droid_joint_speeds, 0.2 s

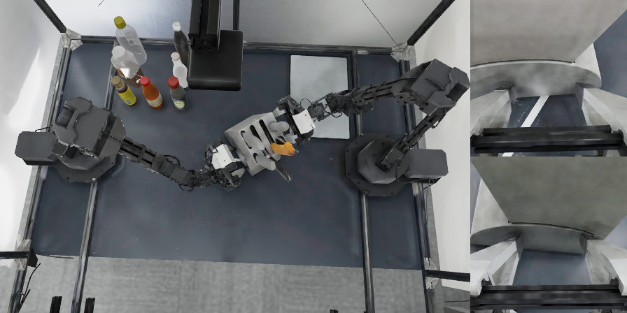R joints -41 8 58 -74 -48 -1, 86 -124 68, -26 80 -54, 76 51 40, 62. L joints -15 28 26 104 42 -137, -6 -25 36, 46 -69 -56, -85 -53 -3, 61. Camera -267 -27 1037, 26 1 -96, 5 -100 0

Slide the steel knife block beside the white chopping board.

[-0.37, -0.04, 0.10, -0.33, -0.18, -0.01, 0.01, 0.12, 0.14, -0.27, -0.03, -0.11, 0.18, 0.00]
